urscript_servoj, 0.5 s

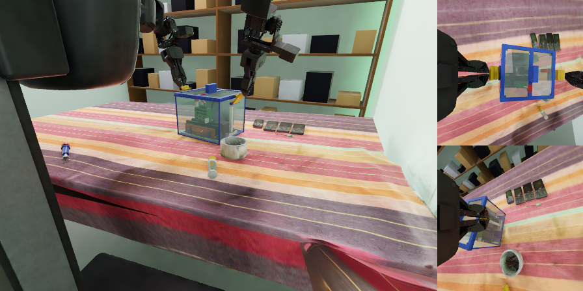R joints 40 -140 -11 -119 106 -13 1, 472 -251 184, 40 23 -89, -90 27 -34, 0. L joints 88 159 77 -62 29 20 -68, 559 50 187, -9 -32 -94, -96 28 0, 0. Camera -361 -415 321, 88 28 -38, 31 -95 0
servoj([0.6911, -2.4410, -0.1894, -2.0782, 1.8477, -0.2310, 0.0231]) # right
rq_move(255) # right
servoj([1.5427, 2.7721, 1.3477, -1.0845, 0.5127, 0.3464, -1.1880]) # left
rq_move(255) # left

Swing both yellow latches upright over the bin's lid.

servoj([0.7012, -2.4904, -0.2521, -2.0777, 1.7821, -0.2544, 0.0339]) # right
servoj([1.5320, 2.8085, 1.3620, -1.1183, 0.5318, 0.4056, -1.1696]) # left
